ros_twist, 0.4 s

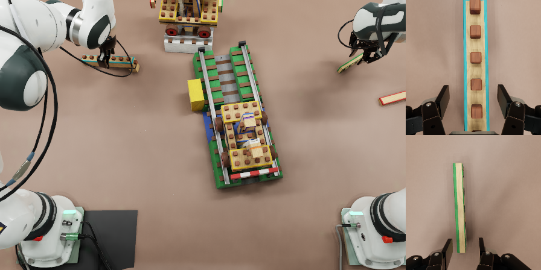R 576 -550 80, -1 -1 -100, -85 -53 1, 40. L 592 395 51, 2 19 -98, 98 -18 -1, 65. Camera -93 19 1035, 35 1 -94, 0 -100 -1

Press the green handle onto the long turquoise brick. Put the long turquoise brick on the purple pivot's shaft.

right_twist: {linear: {x: 0.001, y: 0.000, z: -0.021}, angular: {x: 0.00, y: 0.00, z: 0.00}}
right_gripper: {position: 0.040}
left_twist: {linear: {x: 0.003, y: 0.019, z: -0.002}, angular: {x: 0.07, y: -0.01, z: 0.00}}
left_gripper: {position: 0.066}
